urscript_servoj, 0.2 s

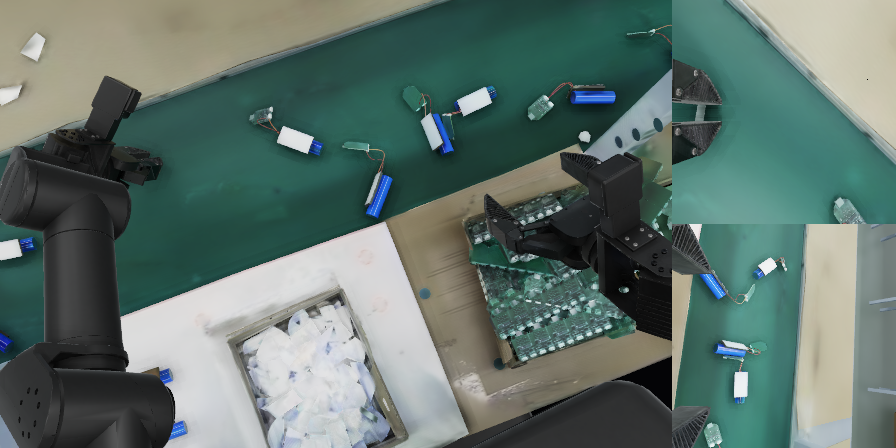R joints 26 -22 -16 -159 -57 71 -28, 368 -213 211, 79 16 -60, 17 -98 -3, 108. L joints -56 20 -47 -36 -1 35 -51, 622 255 6, 28 -31 -91, -75 -67 0, 17. Camera 192 94 1030, 22 -8 -97, -33 -94 0
servoj([0.4592, -0.3771, -0.2859, -2.7695, -0.9979, 1.2433, -0.4806]) # right
rq_move(0) # right
servoj([-0.9824, 0.3440, -0.8140, -0.6309, -0.0121, 0.6038, -0.8938]) # left
rq_move(214) # left

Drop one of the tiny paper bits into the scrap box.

servoj([-0.9310, 0.4337, -0.8021, -0.8535, -0.0023, 0.7311, -0.9152]) # left
rq_move(229) # left
